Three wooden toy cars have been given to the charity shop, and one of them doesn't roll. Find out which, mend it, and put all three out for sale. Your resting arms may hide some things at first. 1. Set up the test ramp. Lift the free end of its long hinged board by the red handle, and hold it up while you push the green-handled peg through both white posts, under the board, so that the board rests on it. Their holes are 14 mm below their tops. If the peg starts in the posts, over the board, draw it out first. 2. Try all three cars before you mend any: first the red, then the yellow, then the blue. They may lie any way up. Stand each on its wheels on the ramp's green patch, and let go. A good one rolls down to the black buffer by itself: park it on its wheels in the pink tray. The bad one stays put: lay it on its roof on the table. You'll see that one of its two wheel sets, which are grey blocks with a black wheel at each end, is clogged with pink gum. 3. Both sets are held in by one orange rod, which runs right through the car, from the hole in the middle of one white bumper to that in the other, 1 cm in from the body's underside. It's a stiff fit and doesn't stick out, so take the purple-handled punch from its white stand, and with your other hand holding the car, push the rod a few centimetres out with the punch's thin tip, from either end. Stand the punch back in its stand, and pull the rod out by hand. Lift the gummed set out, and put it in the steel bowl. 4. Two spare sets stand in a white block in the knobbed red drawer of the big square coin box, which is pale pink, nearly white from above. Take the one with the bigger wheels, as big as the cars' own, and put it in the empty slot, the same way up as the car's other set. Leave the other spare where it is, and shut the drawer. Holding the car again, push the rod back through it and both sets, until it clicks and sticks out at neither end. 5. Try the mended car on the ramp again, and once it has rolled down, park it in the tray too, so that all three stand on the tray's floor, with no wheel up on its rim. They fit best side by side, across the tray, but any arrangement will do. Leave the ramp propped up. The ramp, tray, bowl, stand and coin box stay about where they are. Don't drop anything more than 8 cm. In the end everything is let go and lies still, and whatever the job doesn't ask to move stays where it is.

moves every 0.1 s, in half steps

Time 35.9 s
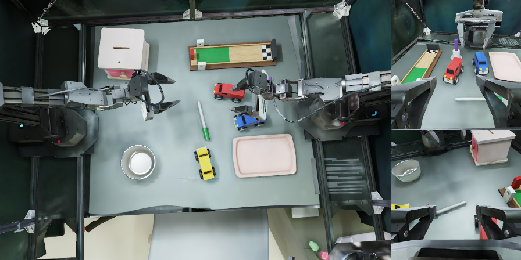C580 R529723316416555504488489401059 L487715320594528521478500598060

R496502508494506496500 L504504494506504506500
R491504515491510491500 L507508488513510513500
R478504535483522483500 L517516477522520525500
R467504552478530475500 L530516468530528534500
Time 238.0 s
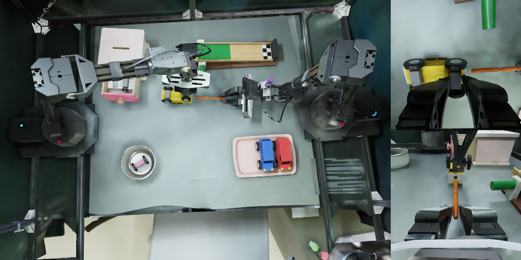C580 R522752325406534503497501400007 L493743328501600496400501509016

L493474490496498502490
L493466488
L497480492
L500494498
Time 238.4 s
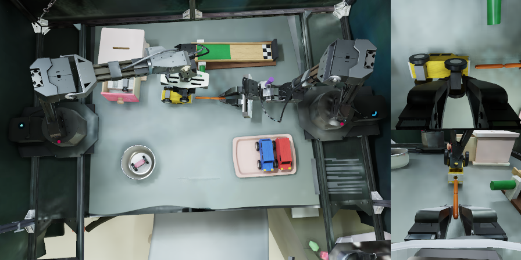C580 R522752325406534503497501400007 L491742326499600494400500508016

L500504498
L498508498
L496506496
L496502496
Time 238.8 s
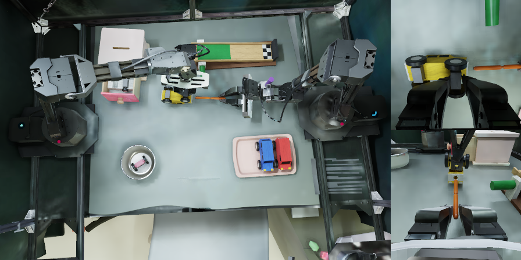C580 R522752325406534503497501400007 L492743327501600495400501508016

L494500496
L494500496
L494500496
L498498498
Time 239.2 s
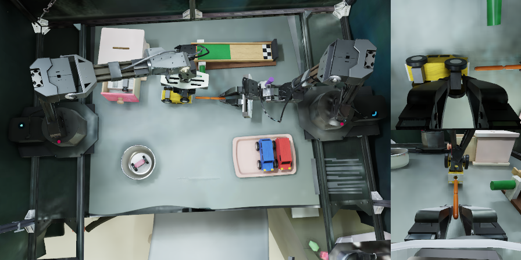C580 R522752325406534503497501400007 L491744326500600494400501508016

L498496498
L498496498
L498496498
L498496498
L498496498
L500494498
L502494498
L502494498
L502494498
L502494498
L502494498
hold
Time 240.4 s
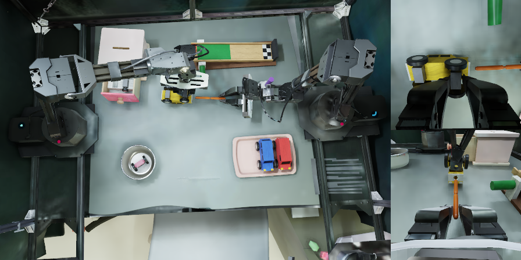C580 R522752325406534503497501400007 L491744326500600494400501508016

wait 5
L500502502
L498506500498498502490
L500508500
L500512502
L502514504
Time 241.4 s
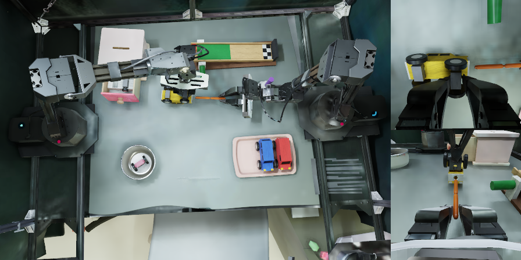C580 R522752325406534503497501400007 L492743326501600494400501507016

L500518504
L502520504
L502522502
L500528502
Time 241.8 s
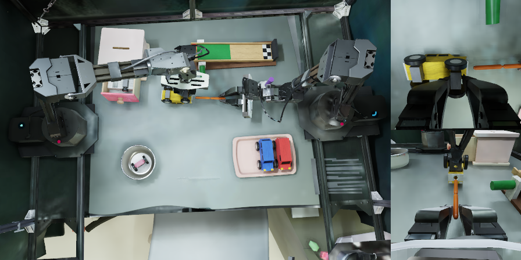C580 R522752325406534503497501400007 L492744326502600494400502507016

L500530502
L496532502
L496534502
L494530502
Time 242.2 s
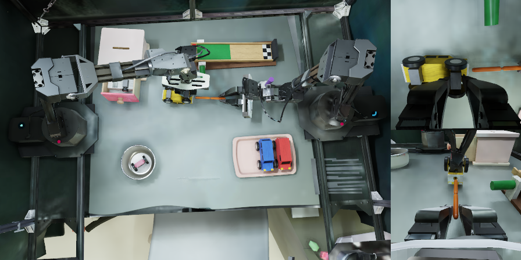C580 R522752325406534503497501400007 L493745326502600495400503507016

L492526501
L492524501
L492524499
L492524501
L492522499
L492522499
L492522501
L492522499
L492522501
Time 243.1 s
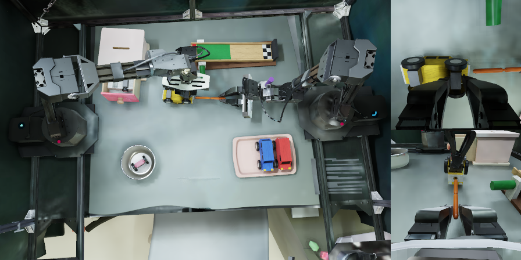C580 R522752325406534503497501400007 L493747326501600494400502507016

L492518499
L496510502
L498504502
L498502502
